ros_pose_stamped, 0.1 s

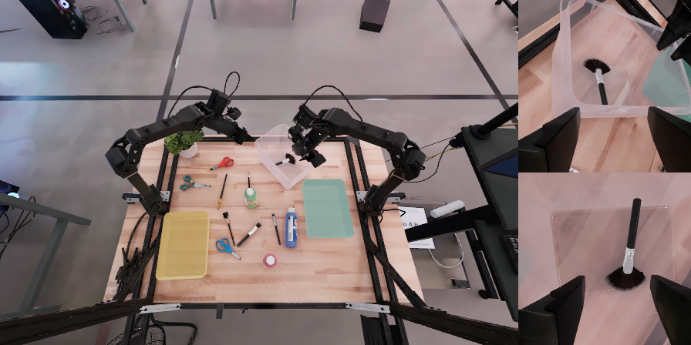R 186 -145 170, 2 31 -95, 82 54 19, 44. L 238 59 219, 4 -77 -64, -73 -45 50, 47. Camera -254 12 925, 43 1 -90, 0 -100 -1
right_pose: {position: {x: 0.1864, y: -0.1448, z: 0.1699}, orientation: {x: -0.455, y: -0.876, z: -0.145, w: 0.064}}
right_gripper: {position: 0.0442}
left_pose: {position: {x: 0.2385, y: 0.0589, z: 0.2188}, orientation: {x: 0.832, y: -0.355, z: 0.187, w: 0.383}}
left_gripper: {position: 0.0465}

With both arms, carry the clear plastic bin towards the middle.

right_pose: {position: {x: 0.1466, y: -0.1810, z: 0.1887}, orientation: {x: -0.436, y: -0.883, z: -0.166, w: 0.044}}
right_gripper: {position: 0.0457}
left_pose: {position: {x: 0.2832, y: 0.0400, z: 0.2008}, orientation: {x: 0.842, y: -0.320, z: 0.140, w: 0.411}}
left_gripper: {position: 0.0460}
